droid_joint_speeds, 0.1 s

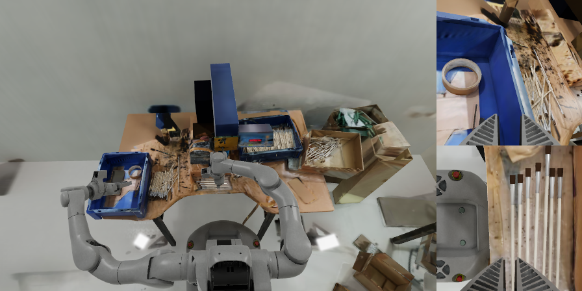R joints 16 -3 -108 -67 37 -59 52, 522 28 46, 1 0 -100, 100 -1 1, 11. L joints 75 76 -17 -70 -41 56 -67, 488 544 179, 53 -43 -73, -22 -90 38, 25. Camera -131 34 1445, 56 -1 -83, -2 -100 0

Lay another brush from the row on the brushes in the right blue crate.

[-0.06, 0.16, 0.00, 0.20, -0.03, 0.03, 0.02, 0.91, 0.00, 0.00, 0.00, 0.00, 0.00, 0.00, 0.00, 0.78]
